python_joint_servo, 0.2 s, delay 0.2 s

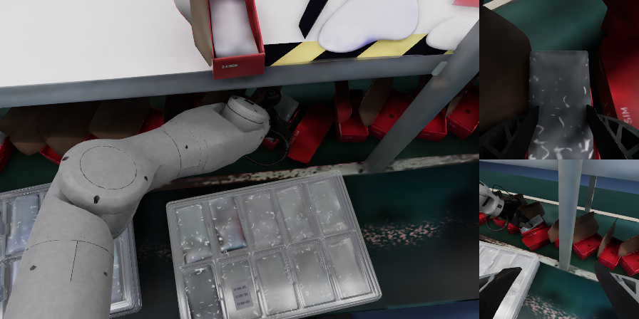R joints -132 -63 167 -128 16 49 83, 251 -402 353, 74 33 -59, 38 -92 -3, 82. L joints 18 -87 29 -51 -103 16 10, 571 -101 58, 48 -40 -78, -65 -76 -1, 50. Camera 109 30 877, 40 -3 -92, -9 -100 0
right.servo_j([-2.306, -1.100, 2.922, -2.241, 0.287, 0.852, 1.445])
right.gripper.move(0.082)
left.servo_j([0.314, -1.525, 0.506, -0.889, -1.802, 0.277, 0.171])
left.gripper.move(0.050)

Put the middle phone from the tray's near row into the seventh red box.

left.servo_j([0.329, -1.512, 0.469, -0.893, -1.765, 0.288, 0.172])
left.gripper.move(0.065)
